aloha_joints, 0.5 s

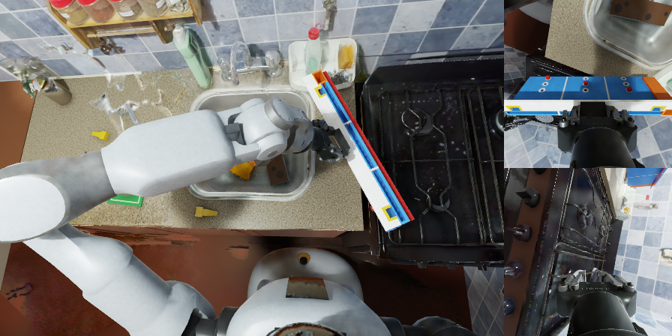R joints -156 56 92 106 -47 40 20, 211 -566 484, 90 15 -41, 38 20 90, 30. L joints 108 61 -81 -114 51 -32 -2, 408 -89 638, 19 -55 -81, 91 41 -6, 56. Camera 148 7 1363, 26 16 -95, 3 -99 -16
[1.882, 1.066, -1.410, -1.987, 0.887, -0.560, -0.041, 0.55, -2.719, 0.981, 1.607, 1.853, -0.818, 0.691, 0.350, 0.29]

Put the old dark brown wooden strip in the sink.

[1.946, 1.180, -1.367, -1.877, 1.090, -0.483, -0.253, 0.14, -2.673, 0.953, 1.478, 1.688, -0.772, 0.658, 0.491, 0.28]
